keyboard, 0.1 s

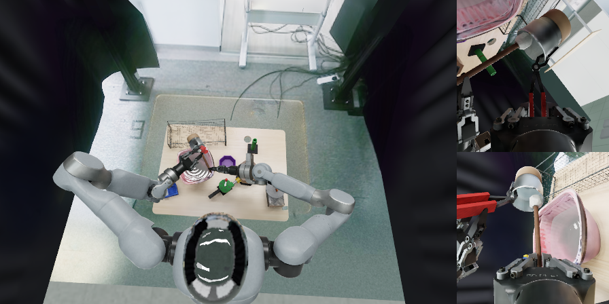R -87 1209 388, -87 45 21, 48 86 15, 9. L -128 1103 451, 66 17 73, -53 -59 61, 28. Camera 1427, 1 93 37, 100 -1 0

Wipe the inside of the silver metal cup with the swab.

R> d6 r6 s12 x9 L> x28
